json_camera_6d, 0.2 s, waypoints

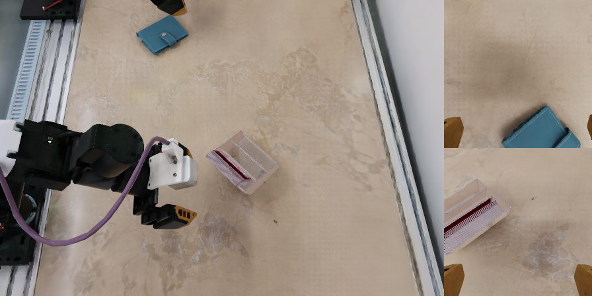R -56 72 670, 78 25 57, 3 90 -44, 82. L -97 -360 923, 54 42 73, 10 83 -55, 93. Camera 753, 1 -44 -90
{"right": {"position": [-0.056, 0.072, 0.670], "rotation": [0.621, -0.366, -0.693, 0.035, 0.896, -0.442], "gripper": 0.082}, "left": {"position": [-0.097, -0.360, 0.923], "rotation": [0.837, -0.368, -0.405, 0.098, 0.829, -0.550], "gripper": 0.093}}

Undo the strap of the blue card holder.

{"right": {"position": [-0.070, 0.035, 0.672], "rotation": [0.616, -0.531, -0.581, 0.286, 0.839, -0.464], "gripper": 0.074}, "left": {"position": [-0.123, -0.346, 0.921], "rotation": [0.880, -0.448, -0.157, 0.317, 0.801, -0.508], "gripper": 0.093}}
